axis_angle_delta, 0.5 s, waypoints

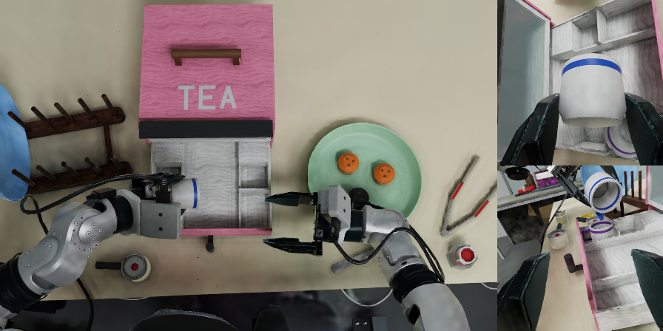R 243 -82 96, 6 100 -2, 97 -6 -22, 62. L 274 58 116, 39 -60 -70, -87 0 -49, 45. Camera 93 -53 930, 27 1 -96, 4 -100 0

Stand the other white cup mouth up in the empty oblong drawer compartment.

right position: 0.0 0.0 0.0; rotation: -0.09 -0.87 0.48 0.1; gripper: 6.2
left position: -2.9 -6.8 -1.9; rotation: -0.69 -0.40 -0.61 22.1; gripper: 0.0
